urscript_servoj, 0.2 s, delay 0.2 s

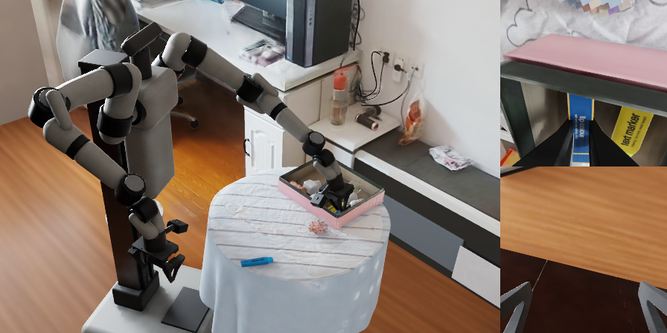R joints -75 102 -90 -109 3 8 -58, 247 -453 179, -1 0 -100, 98 -22 -1, 89. L joints -52 15 -58 -47 -34 -1 -50, 606 142 37, 29 -3 -96, -86 43 -27, 12. Camera 846 -1387 1249, -29 77 -56, 94 35 0
servoj([-1.3103, 1.7766, -1.5671, -1.9011, 0.0600, 0.1314, -1.0152]) # right
rq_move(2) # right
servoj([-0.9138, 0.2602, -1.0125, -0.8228, -0.6015, -0.0169, -0.8804]) # left
rq_move(222) # left

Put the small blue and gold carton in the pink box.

servoj([-0.9008, 0.2491, -1.0100, -0.8119, -0.6168, -0.0204, -0.8607]) # left
rq_move(167) # left
